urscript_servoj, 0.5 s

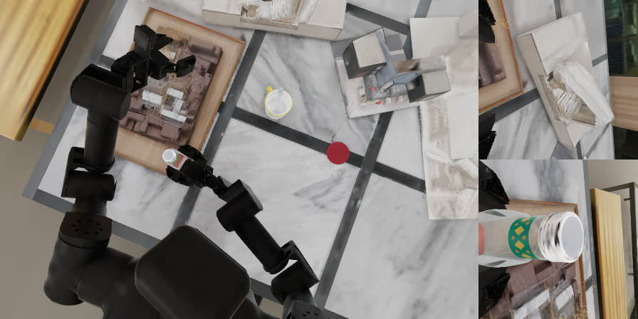R joints -12 -9 59 -107 2 40 26, 264 252 106, 13 85 -50, 99 -15 0, 57. L joints -20 29 7 -113 20 70 -23, 596 320 263, 80 -26 -54, -29 -96 3, 82. Camera 239 -10 1115, 11 5 -99, 37 -93 0
servoj([-0.2108, -0.1581, 1.0310, -1.8643, 0.0399, 0.6960, 0.4534]) # right
rq_move(79) # right
servoj([-0.3490, 0.5101, 0.1254, -1.9712, 0.3512, 1.2230, -0.4001]) # left
rq_move(0) # left

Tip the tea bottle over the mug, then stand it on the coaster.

servoj([-0.2711, -0.1990, 1.0178, -2.1281, -0.0435, 0.9490, 0.4419]) # right
rq_move(204) # right
